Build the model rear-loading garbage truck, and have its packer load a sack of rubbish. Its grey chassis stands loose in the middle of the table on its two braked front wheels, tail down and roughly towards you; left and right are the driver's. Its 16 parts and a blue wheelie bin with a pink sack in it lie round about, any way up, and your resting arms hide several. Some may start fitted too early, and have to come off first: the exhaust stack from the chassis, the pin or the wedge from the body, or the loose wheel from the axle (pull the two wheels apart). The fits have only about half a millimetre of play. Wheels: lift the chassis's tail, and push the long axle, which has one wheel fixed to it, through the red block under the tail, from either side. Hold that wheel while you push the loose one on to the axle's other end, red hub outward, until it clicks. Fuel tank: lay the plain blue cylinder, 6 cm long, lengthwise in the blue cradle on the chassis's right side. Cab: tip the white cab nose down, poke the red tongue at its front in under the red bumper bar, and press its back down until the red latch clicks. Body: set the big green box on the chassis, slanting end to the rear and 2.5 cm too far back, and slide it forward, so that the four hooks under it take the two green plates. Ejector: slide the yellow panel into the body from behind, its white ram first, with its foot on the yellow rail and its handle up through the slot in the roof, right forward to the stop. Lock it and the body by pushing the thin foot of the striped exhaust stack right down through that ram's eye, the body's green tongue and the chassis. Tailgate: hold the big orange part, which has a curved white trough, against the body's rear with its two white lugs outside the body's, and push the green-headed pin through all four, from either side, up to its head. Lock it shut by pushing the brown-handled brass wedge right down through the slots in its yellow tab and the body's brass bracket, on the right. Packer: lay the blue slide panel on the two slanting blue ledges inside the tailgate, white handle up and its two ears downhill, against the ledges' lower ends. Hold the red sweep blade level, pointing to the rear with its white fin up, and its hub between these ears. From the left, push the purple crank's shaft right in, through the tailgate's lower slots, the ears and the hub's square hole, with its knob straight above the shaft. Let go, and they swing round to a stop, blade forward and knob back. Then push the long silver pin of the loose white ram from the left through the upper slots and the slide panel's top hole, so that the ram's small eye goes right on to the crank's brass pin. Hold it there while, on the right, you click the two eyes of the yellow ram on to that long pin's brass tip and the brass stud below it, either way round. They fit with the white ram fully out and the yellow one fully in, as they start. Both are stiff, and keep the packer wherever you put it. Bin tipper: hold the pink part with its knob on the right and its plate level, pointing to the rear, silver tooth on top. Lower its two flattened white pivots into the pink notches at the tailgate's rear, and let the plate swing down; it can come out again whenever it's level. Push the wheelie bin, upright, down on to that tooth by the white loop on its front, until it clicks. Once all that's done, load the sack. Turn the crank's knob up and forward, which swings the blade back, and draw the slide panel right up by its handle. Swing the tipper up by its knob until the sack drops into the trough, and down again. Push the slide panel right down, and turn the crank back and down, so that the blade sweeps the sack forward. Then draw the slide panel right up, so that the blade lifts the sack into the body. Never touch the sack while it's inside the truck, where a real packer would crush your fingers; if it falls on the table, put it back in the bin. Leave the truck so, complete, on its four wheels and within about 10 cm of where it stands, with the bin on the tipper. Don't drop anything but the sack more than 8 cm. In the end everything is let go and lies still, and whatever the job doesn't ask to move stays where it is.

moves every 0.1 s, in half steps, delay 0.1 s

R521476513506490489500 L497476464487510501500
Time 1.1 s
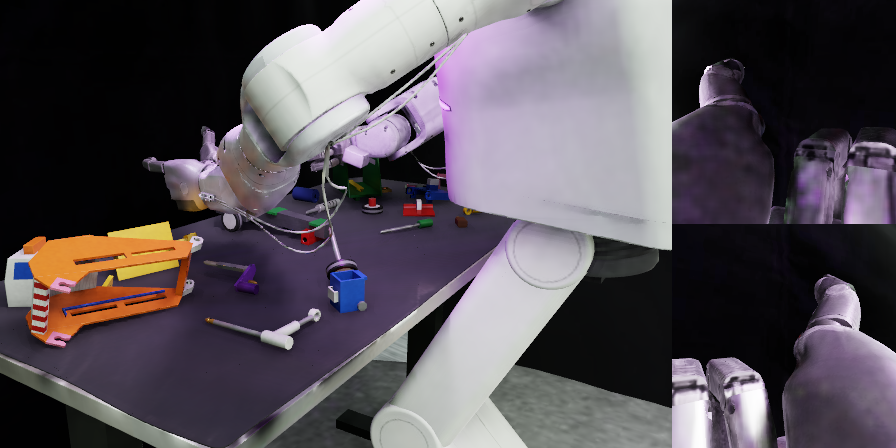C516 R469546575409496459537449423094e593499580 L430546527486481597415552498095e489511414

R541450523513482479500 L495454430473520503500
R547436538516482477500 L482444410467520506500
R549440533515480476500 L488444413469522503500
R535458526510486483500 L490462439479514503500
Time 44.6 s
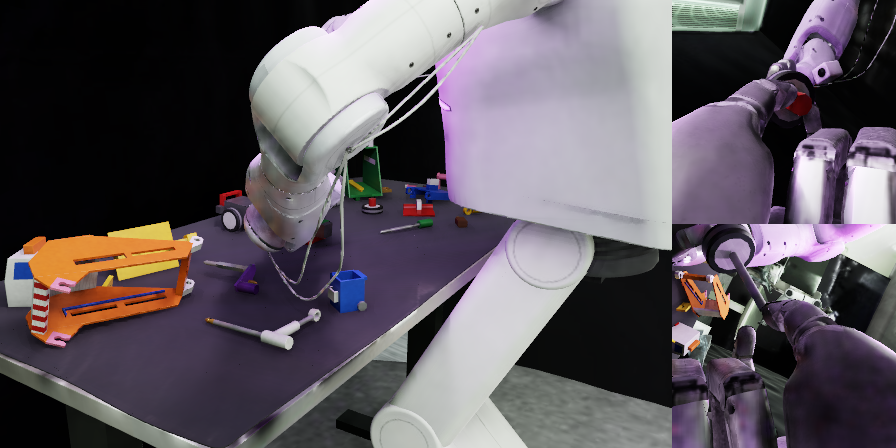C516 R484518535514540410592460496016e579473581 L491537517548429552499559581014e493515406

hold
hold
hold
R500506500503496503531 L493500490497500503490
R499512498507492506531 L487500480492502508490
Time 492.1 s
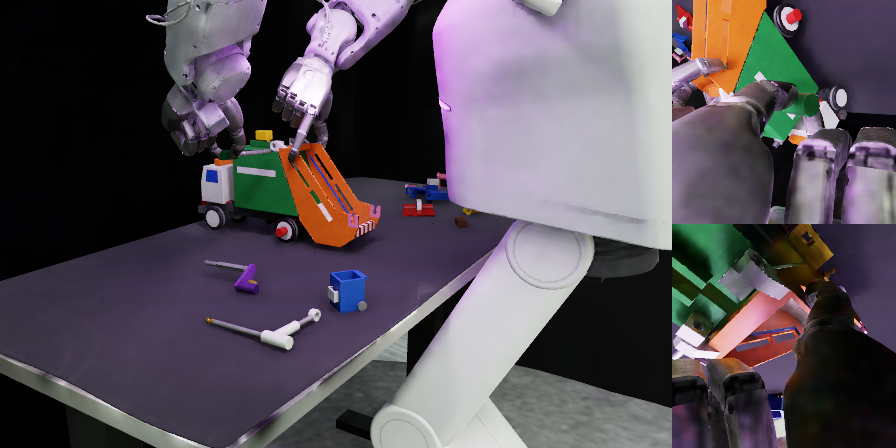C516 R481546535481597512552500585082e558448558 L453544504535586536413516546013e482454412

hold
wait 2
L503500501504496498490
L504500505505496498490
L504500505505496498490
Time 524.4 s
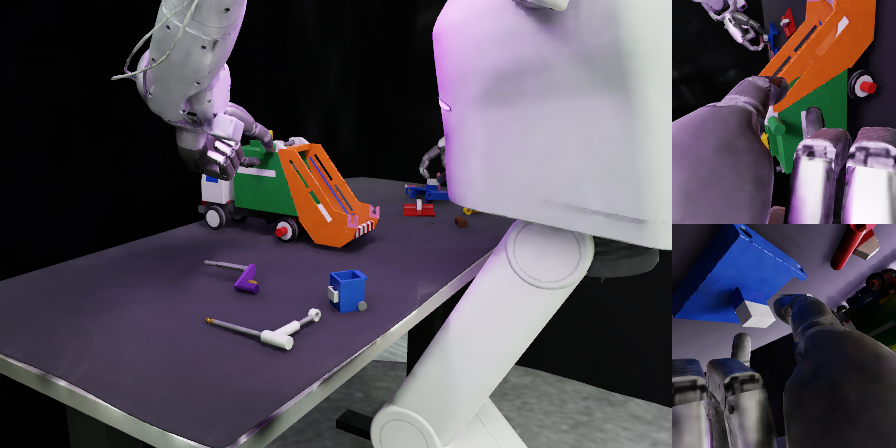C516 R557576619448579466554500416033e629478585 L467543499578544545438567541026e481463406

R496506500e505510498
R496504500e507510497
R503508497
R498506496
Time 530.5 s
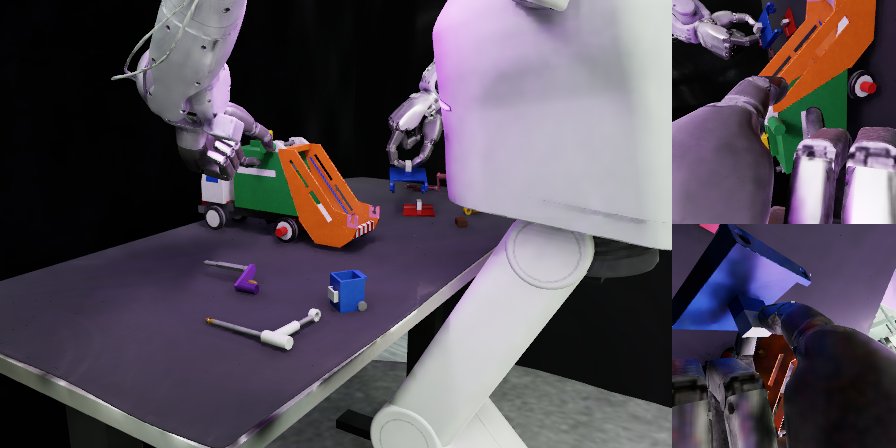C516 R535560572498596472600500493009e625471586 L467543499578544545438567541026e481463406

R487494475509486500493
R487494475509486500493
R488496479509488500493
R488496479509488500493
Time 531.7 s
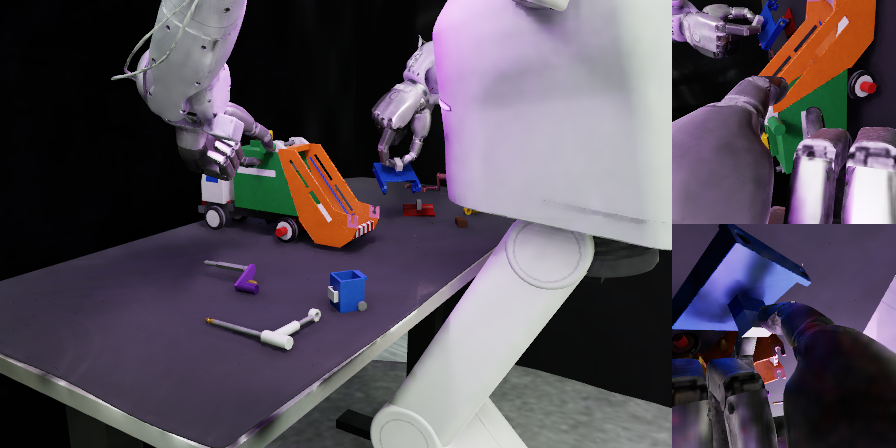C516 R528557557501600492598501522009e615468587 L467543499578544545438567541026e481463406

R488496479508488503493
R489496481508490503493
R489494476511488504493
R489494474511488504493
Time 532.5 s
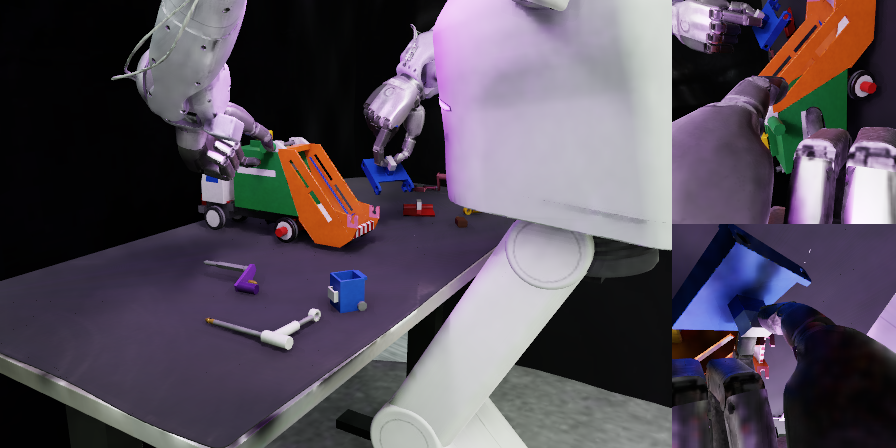C516 R523554547496600506592501539009e606465587 L467543499578544545438567541026e481463406

R489494474511488504493
R489494474511486504493
R489496481508488503493
R489496481508490503493
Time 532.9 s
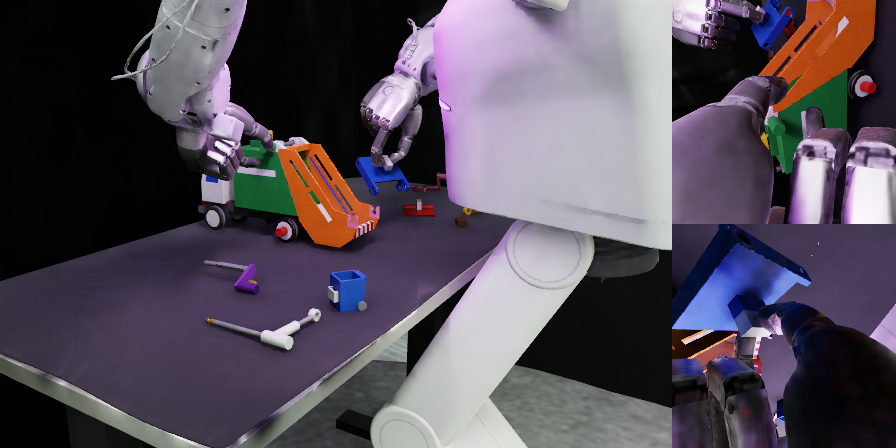C516 R521554542493599512588500548009e602464587 L467543499578544545438567541026e481463406

R488494477509488505493
R489494474510486507493
R489494474511488506493
R491494480508490503493
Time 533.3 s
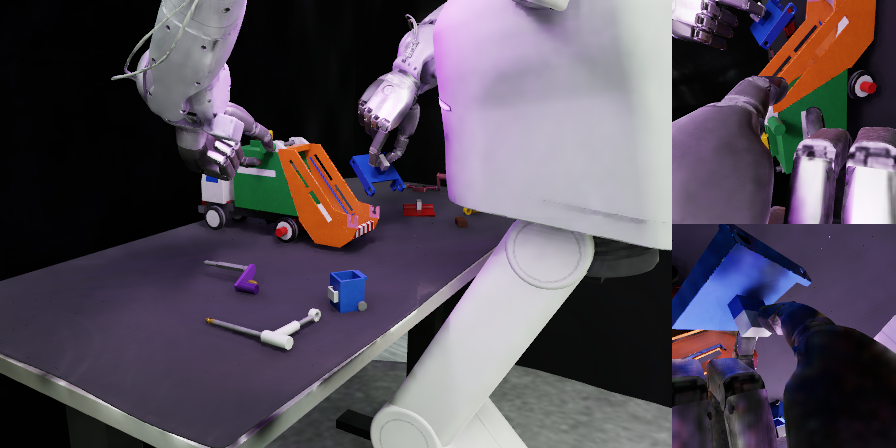C516 R519552537488598518583500555009e597462586 L467543499578544545438567541026e481463406

R489494481506488504493
R488494477510488507493e468480488
R488494473510488507493e463476486
R488494473510486507493
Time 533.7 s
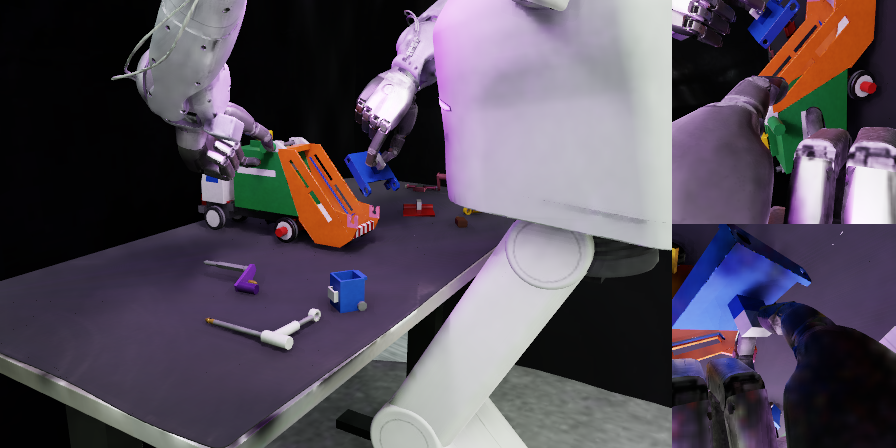C516 R516551532483596523578499562009e591460584 L467543499578544545438567541026e481463406

R491496480507488506493
R491496480506490504493
R488494477509488505493e466476482
R487494475510486507493e462470478
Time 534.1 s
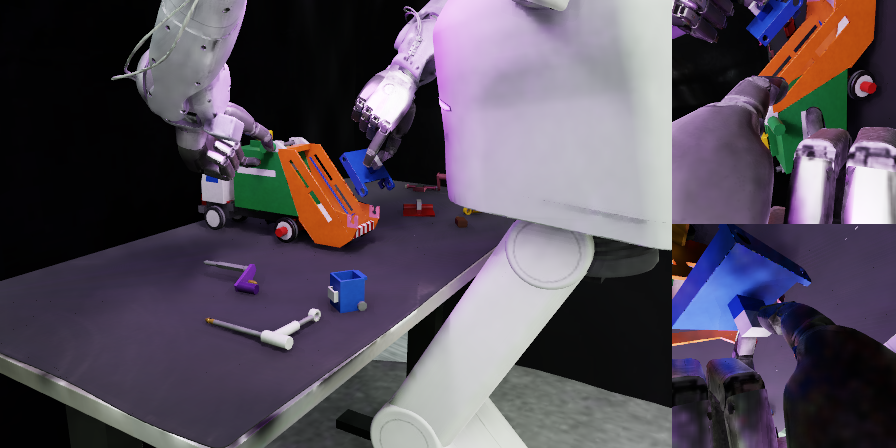C516 R514550528477594527573498569009e586457581 L467543499578544545438567541026e481463406

R489494474510486507493
R491496480507490506493
R490496483507492506493
R490496483507490506493e470474476
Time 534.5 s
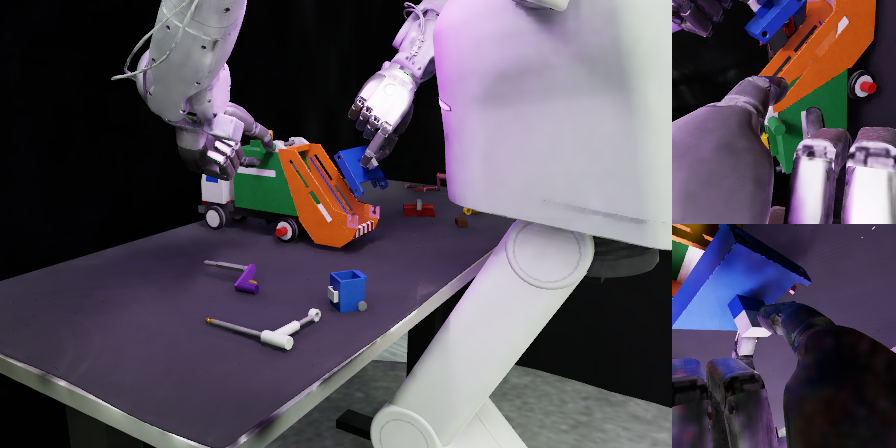C516 R512549523471591530567497574009e580453578 L467543499578544545438567541026e481463406

R492496482506490504493e468468473
R490494483506490504493
R493496484506492504493
R492498486506494504493
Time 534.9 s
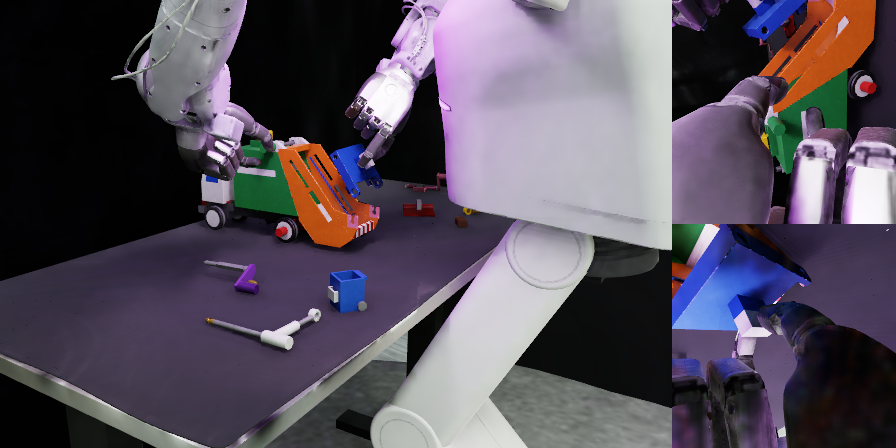C516 R510549520466588532562495579009e575448573 L467543499578544545438567541026e481463406

R493498488504494505493e479476477
R494498492503496503493e482472475
R495500498
R494506501500498500493
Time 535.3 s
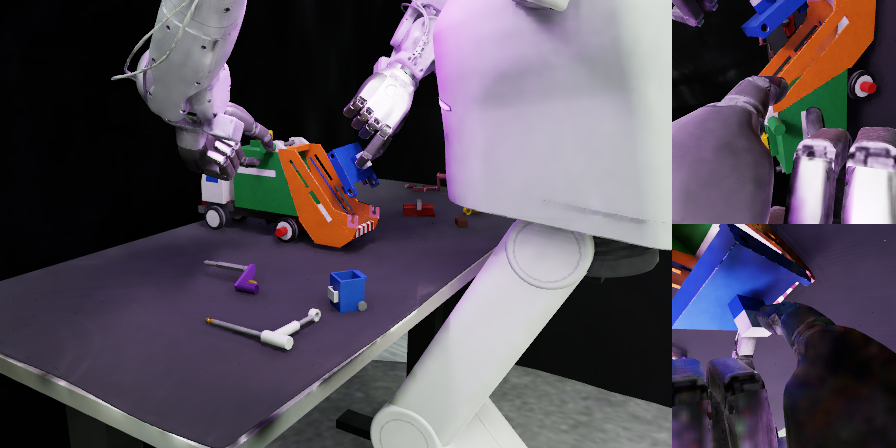C516 R509548518464587533560494580009e571446570 L467543499578544545438567541026e481463406

R494506501
R494506501e486484482
R494506501501498502493e483480477
R494504501
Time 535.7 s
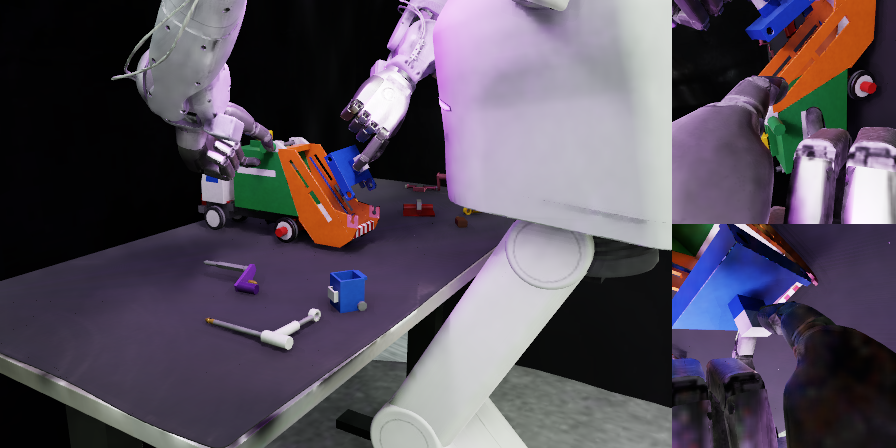C516 R508550518463587533559494581009e569445568 L467543499578544545438567541026e481463406

R494504501
R494504501
R496504500e489490485
R496504500e487488481
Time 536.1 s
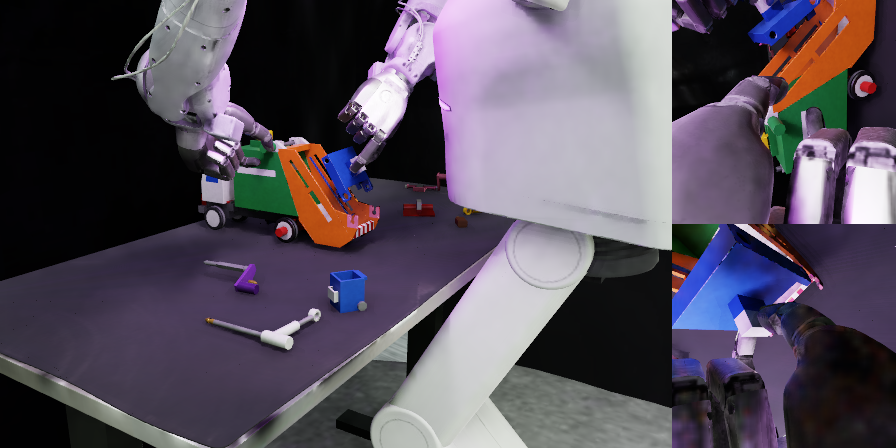C516 R507551518463587533558494581009e568444566 L467543499578544545438567541026e481463406

R494504501503498501493
R495504502
R495504502
R494504501
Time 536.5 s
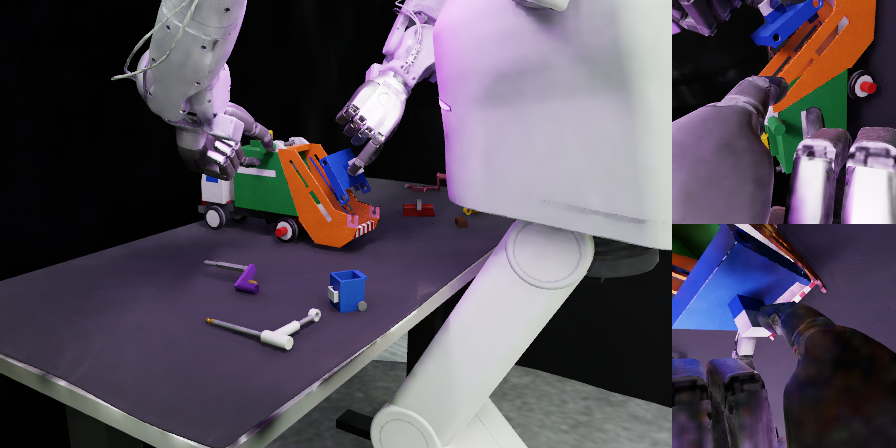C516 R506552519462586534558494581009e566443564 L467543499578544545438567541026e481463406

R497504499e493492488
Re494490487
hold
hold
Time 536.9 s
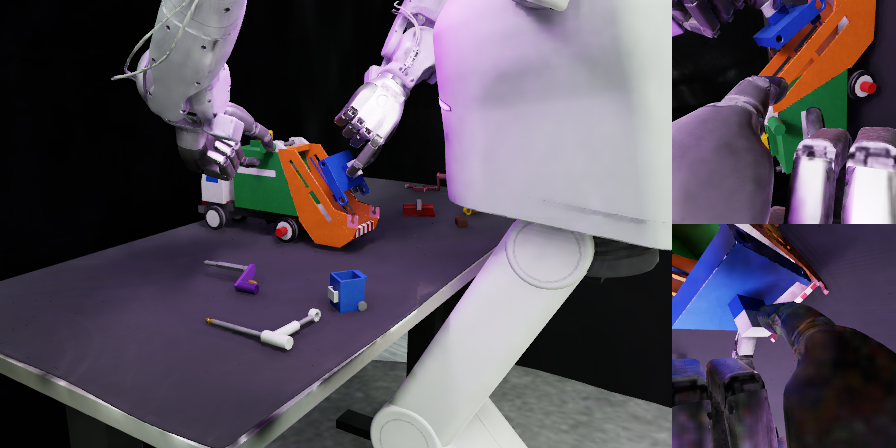C516 R506552519462586534558494581009e565442563 L467543499578544545438567541026e481463406

hold
R496500502499500503493
R495500502
R495500502499502503493
R493502503
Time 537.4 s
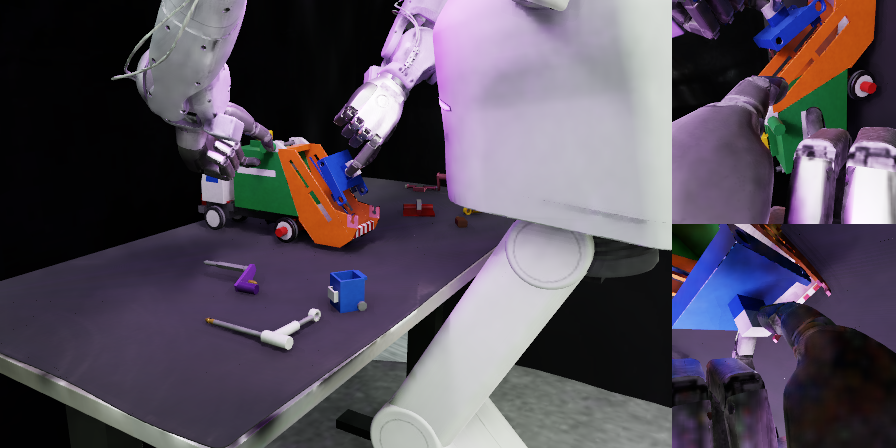C516 R505552519461586533558495581009e565442562 L467543499578544545438567541027e481463406

R493502505499500503493e493494490
R495502504e492490486
R495502502
R495504502
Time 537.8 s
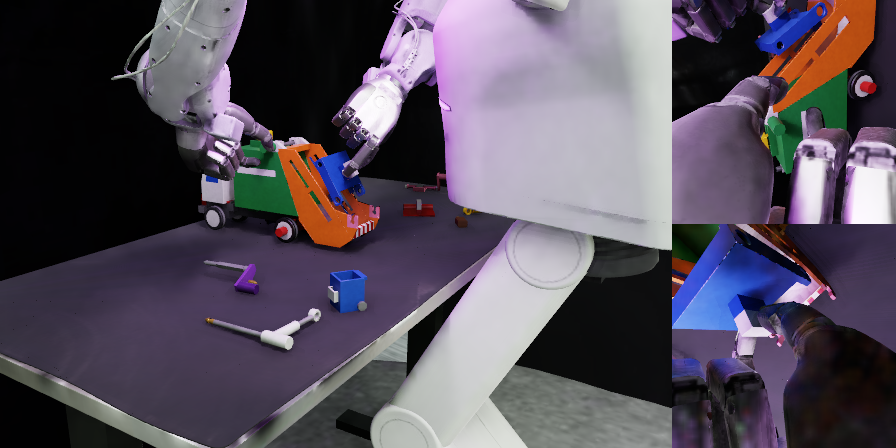C516 R503553520460586533558496581009e564442561 L467543499578544545438567541027e481463406

R496504502
R496504500
R494504501
R496504500
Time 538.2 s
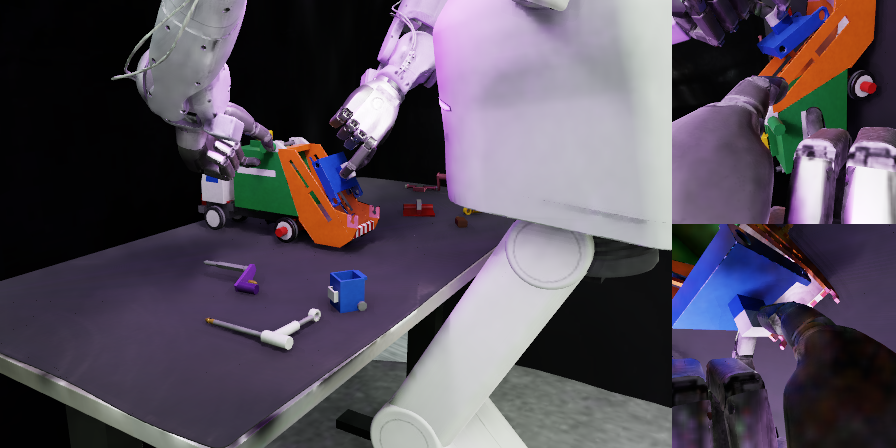C516 R502553520460586533559496581009e563442561 L467543499578544545438567541027e481463406

R496504500
R496504500498500501493e493498490
R496504502496498502493e494498492
R495504502
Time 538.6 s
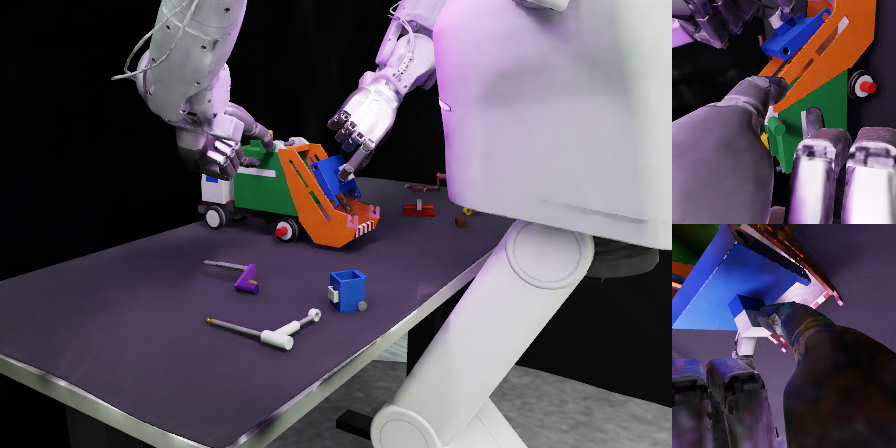C516 R502554520460586531558498581009e562442560 L467543499578544545438567541027e481463406

R495504504
R495504504498496501493
R495504504497496499493
R497504503497498497493
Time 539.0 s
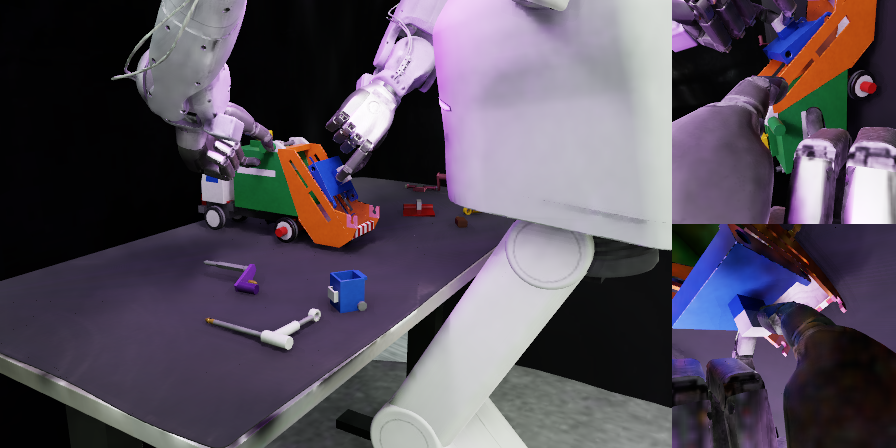C516 R501555521459586530556498583009e562443560 L467543499578544545438567541027e481463406

R497506503496498500493
R497504503
R497502503497498499493e495496493
R497504503e494496492
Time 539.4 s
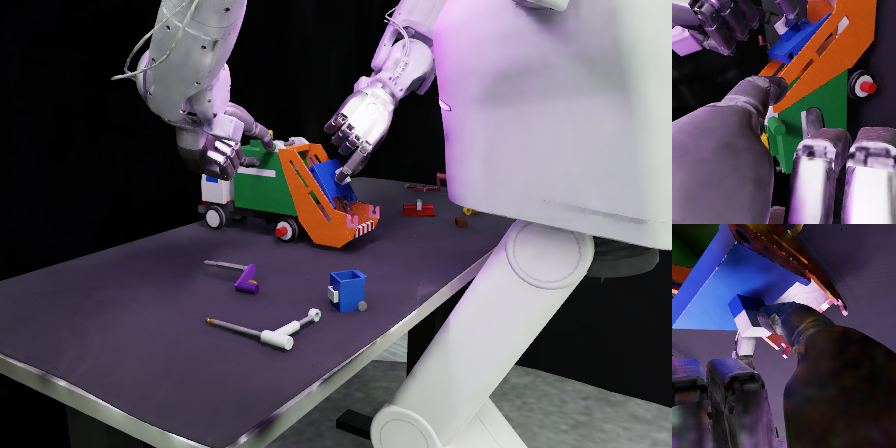C516 R500556522459587527555500583009e562444561 L467543499578544545438567541027e481463406

R495504504497498497493
R495504504
R497504503
R498504501497498497493
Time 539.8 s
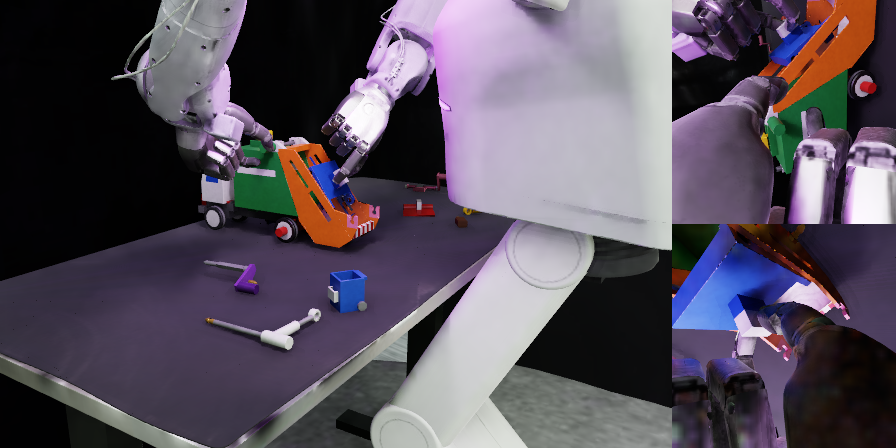C516 R499557523460588525555501584009e561444560 L467543499578544545438567541027e481463406

R496506502496498495493
R497506503496498495493
R497506503
R497504503497500497493
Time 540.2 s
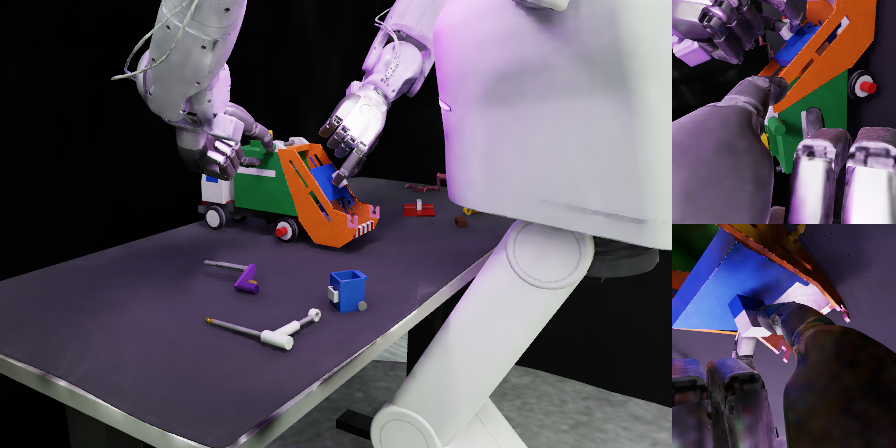C516 R499558523462590522553502585009e561445561 L467543499578544545438567541027e481463406

R498504501496500495493
R498506501498500495493
R496506502497500493493
R496506502495500493493
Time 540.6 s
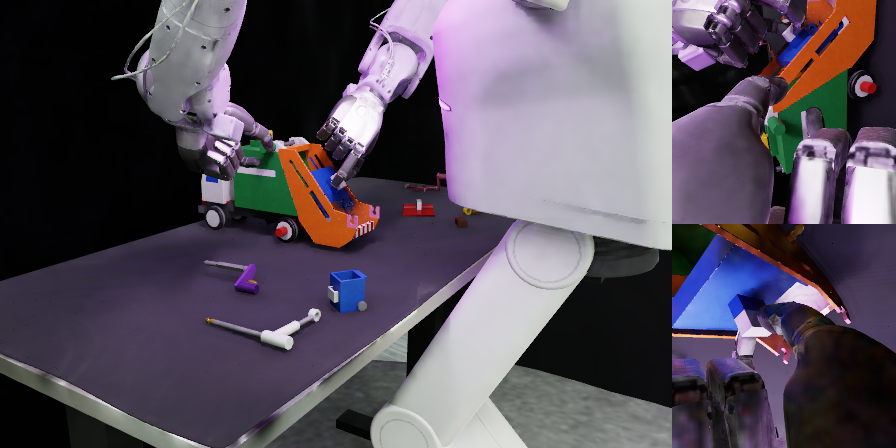C516 R498559524466592520554501584009e561446561 L467543499578544545438567541027e481463406

R498504501
R500504500
R502506499498500496493
R502508499
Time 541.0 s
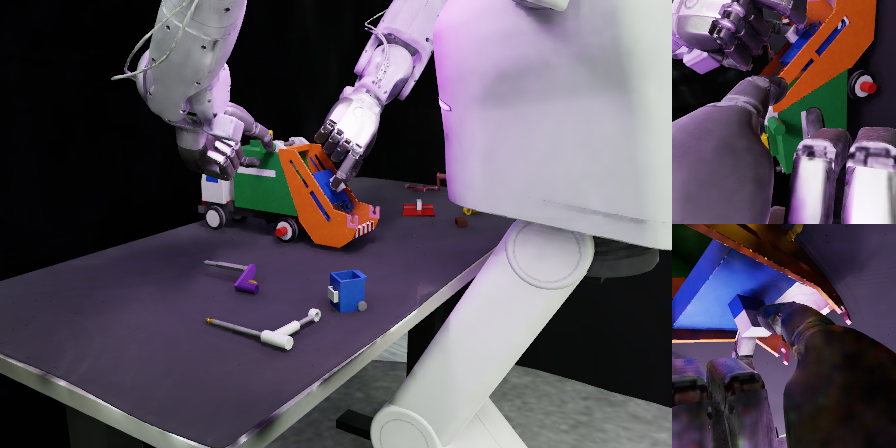C516 R498560524468593518554502584009e560448561 L467543499578544545438567541027e481463406

R502504499
hold
hold
hold
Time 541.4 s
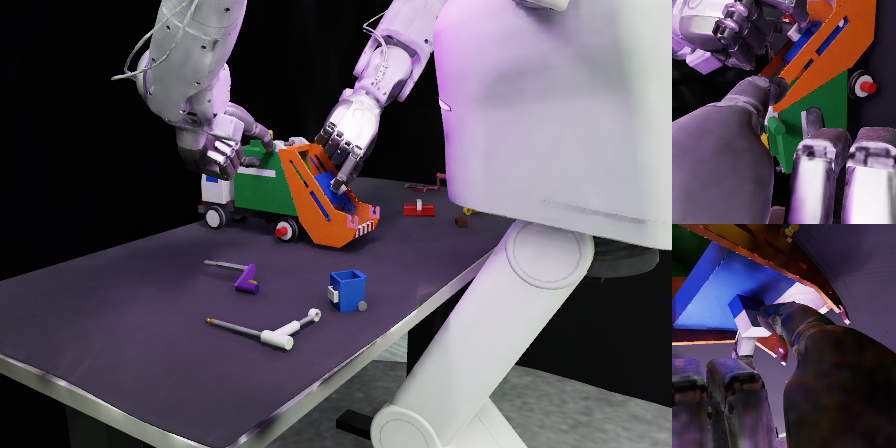C516 R498561523469593518554502584009e560448561 L467543499578544545438567541027e481463406

hold
R498500501500500500516
R500500500500500500516
R500500500500500500511
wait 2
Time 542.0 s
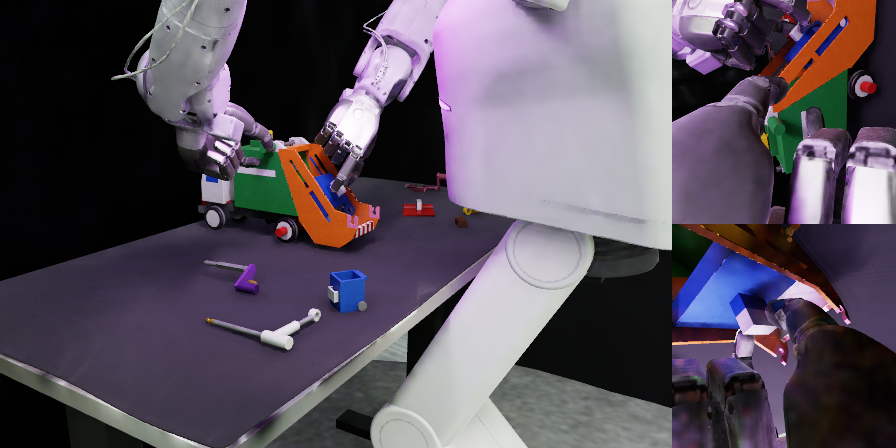C516 R498561524469593518554502584020e560447561 L467543499578544545438567541027e481463406

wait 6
R505484498500500500510
R512468493500500500510
R514472502500504500506
R518482512500508500500
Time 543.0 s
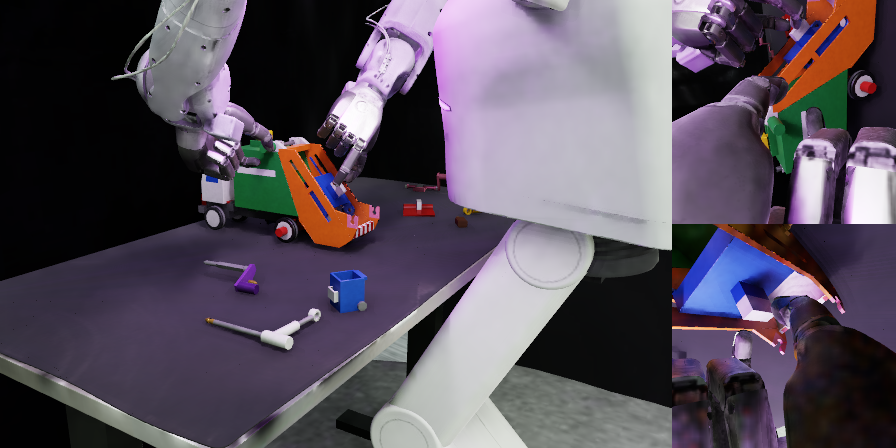C516 R500556523469593518554502584029e563444562 L467543499578544545438567541027e481463406

R520486515500512500500
R520486515500512500500
R514490511500506500500
R511500515500508500500
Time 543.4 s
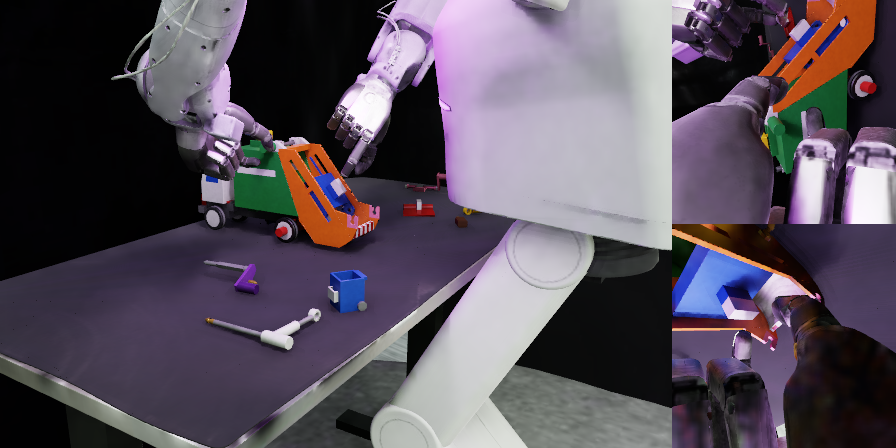C516 R504554526470593520560502580029e566442564 L467543499578544545438567541027e481463406

R513506520500512500500
R516508521500512500500
R516508521500512500500
R516508521500512500500
